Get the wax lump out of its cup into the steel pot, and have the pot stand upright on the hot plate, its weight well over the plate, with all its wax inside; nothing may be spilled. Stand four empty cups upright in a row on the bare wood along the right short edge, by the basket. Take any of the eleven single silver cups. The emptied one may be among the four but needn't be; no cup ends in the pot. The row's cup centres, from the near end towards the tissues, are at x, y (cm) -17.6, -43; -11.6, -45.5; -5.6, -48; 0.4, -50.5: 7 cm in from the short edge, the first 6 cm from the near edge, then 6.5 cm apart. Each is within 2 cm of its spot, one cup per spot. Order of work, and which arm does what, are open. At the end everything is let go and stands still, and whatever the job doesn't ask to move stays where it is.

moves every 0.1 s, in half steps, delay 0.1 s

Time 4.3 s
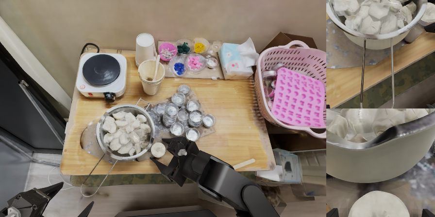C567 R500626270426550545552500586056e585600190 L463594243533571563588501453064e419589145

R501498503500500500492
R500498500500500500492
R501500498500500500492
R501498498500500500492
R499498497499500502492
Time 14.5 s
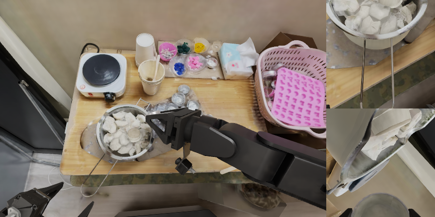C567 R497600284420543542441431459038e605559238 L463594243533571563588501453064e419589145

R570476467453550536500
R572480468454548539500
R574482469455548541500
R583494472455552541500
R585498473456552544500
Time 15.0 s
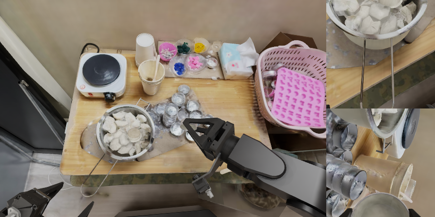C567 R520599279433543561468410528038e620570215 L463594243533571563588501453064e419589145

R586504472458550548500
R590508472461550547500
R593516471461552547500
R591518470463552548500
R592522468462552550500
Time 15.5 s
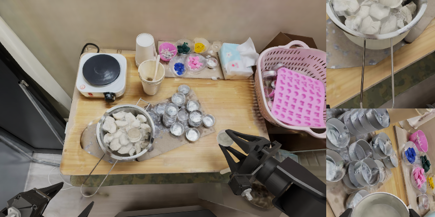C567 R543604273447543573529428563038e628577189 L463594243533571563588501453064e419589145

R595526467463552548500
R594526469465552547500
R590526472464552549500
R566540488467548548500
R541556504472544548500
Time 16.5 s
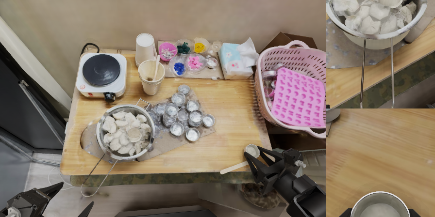C567 R566625271464550579591500542038e620587166 L463594243533571563588501453064e419589145

R496508503
R495502502
R495502502
R495502502
R495502502
R495502502
R496502500
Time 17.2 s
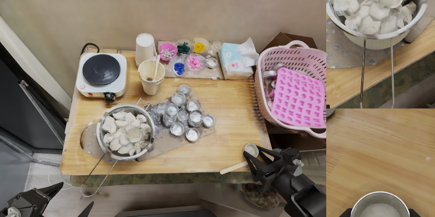C567 R567626271465550579591500541038e620587167 L463594243533571563588501453064e419589145

hold
hold
hold
R500502500500500500521
R500502500500500500521
R504488488500500500514
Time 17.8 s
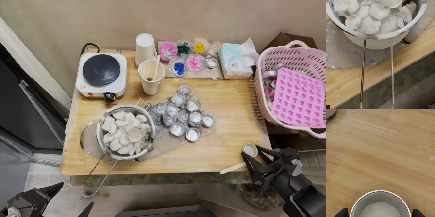C567 R566627271464550579591501541056e619587166 L463594243533571563588501453064e419589145

R510474478
R491448475498496499500
R470428479496492498500
R429418518499486497500
R396426548496482495500
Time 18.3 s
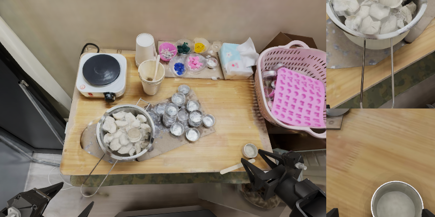C567 R562621267464558573590501544057e617588169 L463594243533571563588501453064e419589145

R376428569497480496500
R370434564496480500500
R396472557494484499500
R414500562496490498500
R451528544495496497500
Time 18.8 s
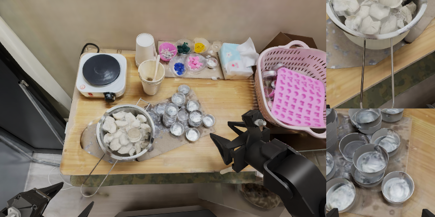C567 R538610283457562565584500555057e607593189 L463594243533571563588501453064e419589145

R469532528
R493522512
R499508506
R495494502
R495492502
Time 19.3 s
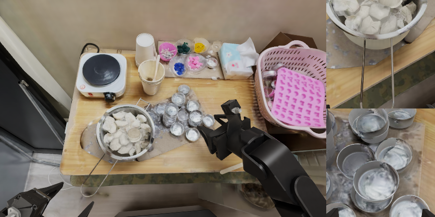C567 R533615288457565563583501556057e601593196 L463594243533571563588501453064e419589145

R496496500
R496496500
R496496500
R496494500
R496496500
R496494500
R498496499
R497494501
R498494499
R497494501
R491504509
R484512516
R476526528
R470536534
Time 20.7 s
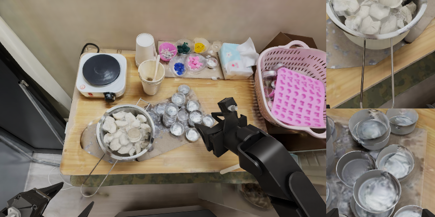C567 R530617291456564564583501556057e599593199 L463594243533571563588501453064e419589145

R478532529
R485526519
R498514508
R499504502
hold
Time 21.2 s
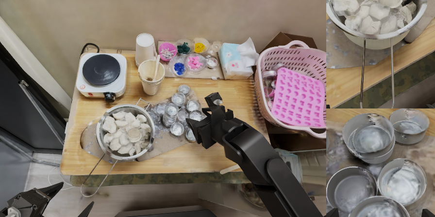C567 R527622295457565563583501556057e595594203 L463594243533571563588501453064e419589145

hold
hold
R497496501
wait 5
R500498500500500500495
R500498500500500500495
R500498500500500500492
R500498500500500500492
R500498500502500501492
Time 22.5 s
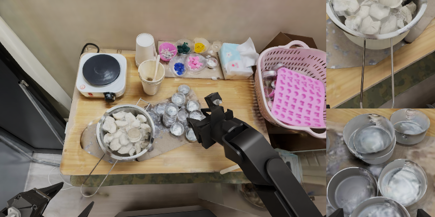C567 R527622295457565563583501556046e595593203 L463594243533571563588501453064e419589145

R500498500500500500492
R500500500500500500492
R500498500500500500492
R500500500500500500492
R500498500502500501495
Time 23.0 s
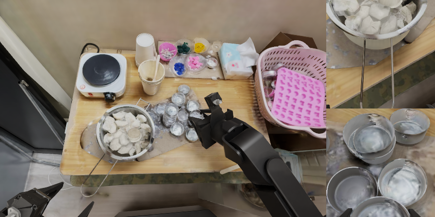C567 R527622295457565563583501556038e595593203 L463594243533571563588501453064e419589145

R500498500500500500495
R500474500500500500506
R500446500
R502426505
R508422511505500503500
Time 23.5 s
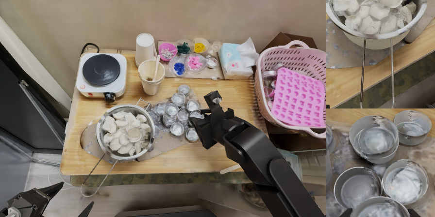C567 R526618294457566561582500557038e595593203 L463594243533571563588501453064e419589145

R512450511
R510474507
R511494501
R511496501
R511496501
R511496501
R511496501
R511496501
R511496501
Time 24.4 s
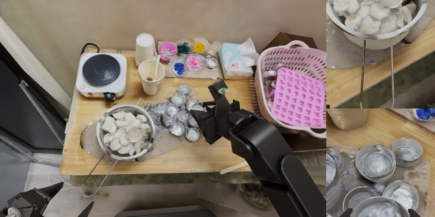C567 R526610296456565563582500557038e595592205 L463594243533571563588501453064e419589145

R509498500
R504500497
hold
hold
hold
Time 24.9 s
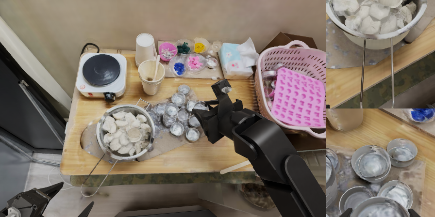C567 R527609296457564563582500557038e595592205 L463594243533571563588501453064e419589145

hold
R509504505500508500500
R516506509500516500500
R528510515499534502500
R535514519499546502500
R533514523499554506500
R544520528498562504500
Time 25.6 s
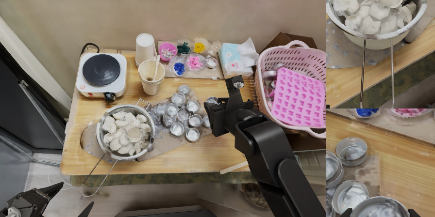C567 R537610301478563574595499530038e590595203 L463594243533571563588501453064e419589145

R550528529496566503500
R546534529494564503500
R546530536495564504500
R550522543496566503500
R549536545495560502500
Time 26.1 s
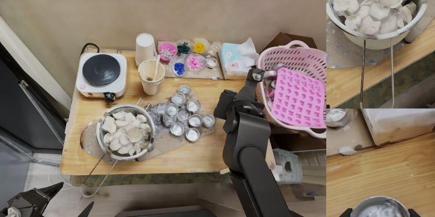C567 R556613310529562573593501463038e571596207 L463594243533571563588501453064e419589145

R545550547495552502500e450460580
R536566542490530501500e482462567
R525568541490506497500
R516562520492500498500
R511554506492502498500
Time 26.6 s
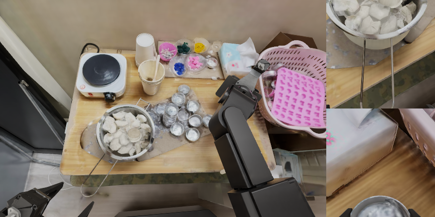C567 R564622320544563564581502442038e563590219 L463594243533571563588501453064e419589145

R501530503
R495512502
R492502502
R491502504
R492502502
R490502501
R491502504
R491502504
R492502502
R492502502
R492502502
R489502503
R489502503
R492502502
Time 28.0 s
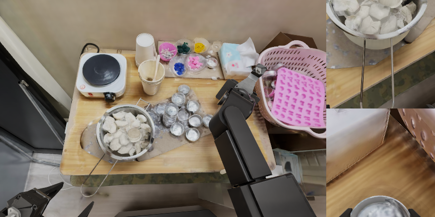C567 R566627320545564562581500441038e563589220 L463594243533571563588501453064e419589145

R493502501
R493502501
R492502502
R493502501
R493502501500498500521
R492502502500498500521
R487486491497498501514
R479472480
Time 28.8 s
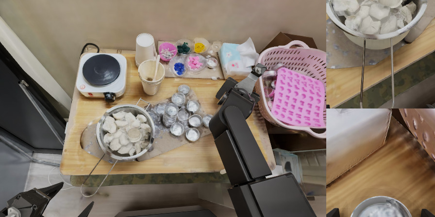C567 R566627319544566561581500441057e565590218 L463594243533571563588501453064e419589145

R459448457505484498500
R441444429504468500500e552538433
R436458404505448498500e589546403
R443460403509432496500
R438468391506428501500
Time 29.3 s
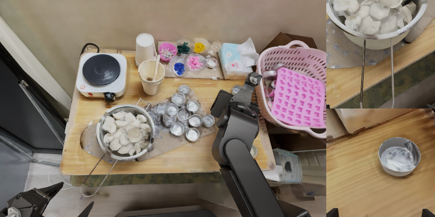C567 R554619305527566570594499465057e574596207 L463594243533571563588501453064e419589145

R431468388506428501500
R432466390506428501500
R432470390505428503500
R435486410504434500500
R431502426503440499500
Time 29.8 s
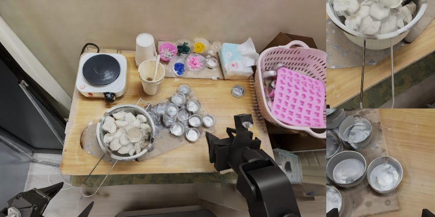C567 R536615277474565571594501534057e598597188 L463594243533571563588501453064e419589145

R447520471500464500500
R469528506500488500500
R486524517e482506508
R489516508
R490506501
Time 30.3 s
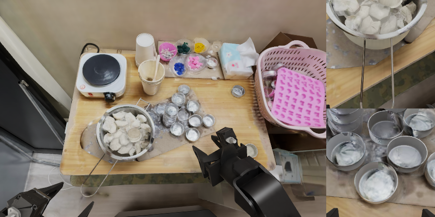C567 R529618274462564567587501549057e603595189 L463594243533571563588501453064e419589145

R499506502
R499506502
R497506501
R499506502
R499506502
R497506501
R497508501
R497506501
R497508501
R497506501
R493516510
R488524518
R480536532
R474540540
